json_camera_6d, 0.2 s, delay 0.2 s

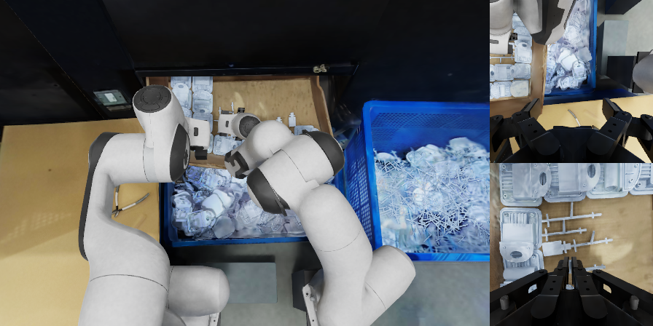R -28 -155 1349, -13 -15 98, 10 -99 -13, 4. L -163 -2 926, 2 35 93, 1 93 -36, 85. Camera 1622, -1 -35 -94
{"right": {"position": [-0.028, -0.155, 1.349], "rotation": [-0.986, -0.078, -0.147, 0.098, -0.986, -0.135], "gripper": 0.004}, "left": {"position": [-0.163, -0.002, 0.926], "rotation": [1.000, -0.012, -0.013, 0.006, 0.935, -0.355], "gripper": 0.085}}

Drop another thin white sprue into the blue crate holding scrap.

{"right": {"position": [-0.029, -0.155, 1.347], "rotation": [-0.986, -0.076, -0.149, 0.096, -0.986, -0.133], "gripper": 0.000}, "left": {"position": [-0.163, -0.002, 0.926], "rotation": [1.000, -0.012, -0.013, 0.006, 0.935, -0.355], "gripper": 0.085}}
